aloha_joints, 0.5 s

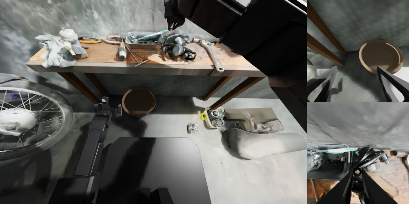R joints -83 16 72 -80 -61 -54 79, 725 -66 97, 56 7 -83, 9 -100 -3, 20. L joints -16 -10 3 106 0 1 -32, 477 280 -233, 86 11 -51, 2 -98 -17, 99. Torso joints 260. Base. Camera 218 21 267, 50 -2 -87, 0 -100 3
[-0.279, -0.172, 0.050, 1.856, 0.003, 0.017, -0.555, 0.99, -1.442, 0.286, 1.248, -1.400, -1.069, -0.946, 1.387, 0.20, 0.260, 0.000, 0.000, 0.000]

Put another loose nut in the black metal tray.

[-0.279, -0.172, 0.050, 1.856, 0.003, 0.017, -0.555, 0.99, -1.510, 0.039, 1.339, -1.142, -1.203, -0.963, 1.326, 0.09, 0.260, 0.000, 0.000, 0.004]
